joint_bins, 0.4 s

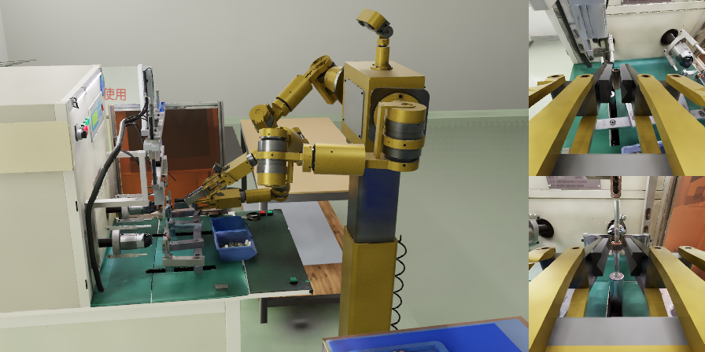R joints -39 98 -22 -54 -23 90 121, 625 -137 119, 100 2 -6, 2 -100 1, 22. L joints -1 83 25 -106 -33 94 -120, 572 114 240, 84 -5 -54, -7 -100 -2, 10. Camera 513 1776 917, -10 -93 -34, -99 10 0

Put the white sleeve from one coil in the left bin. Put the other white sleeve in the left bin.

128 128 128 128 128 128 128 65 164 154 127 140 103 110 122 13
